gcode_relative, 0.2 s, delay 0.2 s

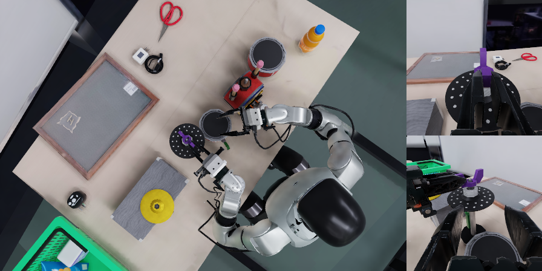R 317 25 205, 51 86 -9, 86 -51 0, 50. L 330 132 208, 99 8 -6, 8 -100 0, 9. Camera 257 149 1194, 7 -6 -100, -66 -75 0

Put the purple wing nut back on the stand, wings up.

T1 G91 G1 X0.0 Y0.0 Z0.0 A0.0 B0.0 C0.0 S50.4
T2 G91 G1 X-0.2 Y1.8 Z-0.9 A0.2 B-0.1 C0.4 S0.0
